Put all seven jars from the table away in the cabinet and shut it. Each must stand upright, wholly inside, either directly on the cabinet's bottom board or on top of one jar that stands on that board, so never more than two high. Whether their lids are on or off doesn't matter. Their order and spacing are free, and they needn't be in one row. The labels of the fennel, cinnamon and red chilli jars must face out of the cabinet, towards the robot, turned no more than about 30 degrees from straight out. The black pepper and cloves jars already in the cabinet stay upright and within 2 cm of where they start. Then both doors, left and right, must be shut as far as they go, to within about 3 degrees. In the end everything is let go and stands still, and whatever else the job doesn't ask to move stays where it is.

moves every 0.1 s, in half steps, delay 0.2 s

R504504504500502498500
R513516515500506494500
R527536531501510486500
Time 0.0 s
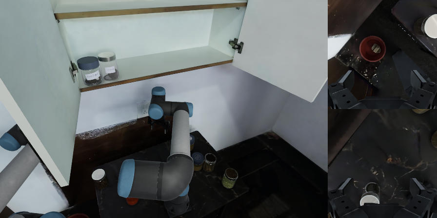C538 R491702449499600497592499460085 L347701401500600499592500462085

R540556548501516478500
R549574560503522470500
R557586569506528464500
R563596571508530460500
R565602571512532457500
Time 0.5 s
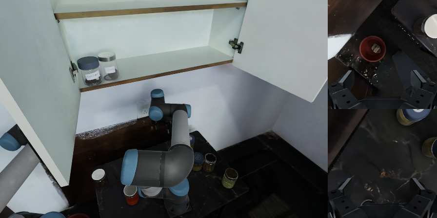C538 R499712458514599498585487449085 L347701401500600499592500462085

R565606565518534455500
R563606559524536451500
R560600549528536451500
R554592537532534451500
R547582522536532456500
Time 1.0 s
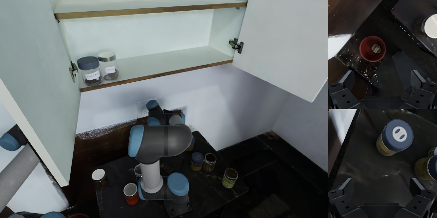C538 R514734474547588504561470426085 L347701401500600499592500462085

R540570510540528458500
R534558500540526460500
R527546489540522462500
R523536483538520468500
R515526479533514474500
